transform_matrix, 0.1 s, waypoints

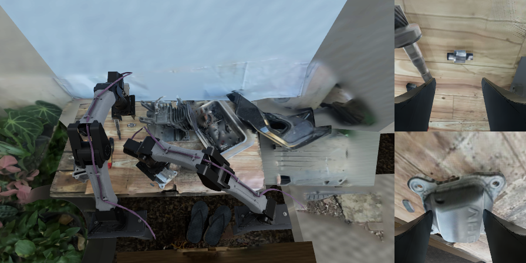R 196 133 24, 10 7 -99, 73 -68 3, 63. L 464 300 86, 32 3 -95, 7 -100 -1, 58. Camera -122 -17 925, 50 -2 -86, -4 -100 0
right matrix: 0.673 0.732 0.105 0.196 0.729 -0.681 0.069 0.133 0.122 0.030 -0.992 0.024; gripper: 0.063
left matrix: 0.945 0.066 0.319 0.464 0.060 -0.998 0.029 0.300 0.321 -0.008 -0.947 0.086; gripper: 0.058

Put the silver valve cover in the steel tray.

right matrix: 0.667 0.733 0.132 0.198 0.720 -0.680 0.140 0.123 0.192 0.002 -0.981 0.076; gripper: 0.032
left matrix: 0.946 0.069 0.317 0.463 0.064 -0.998 0.025 0.300 0.318 -0.003 -0.948 0.085; gripper: 0.059
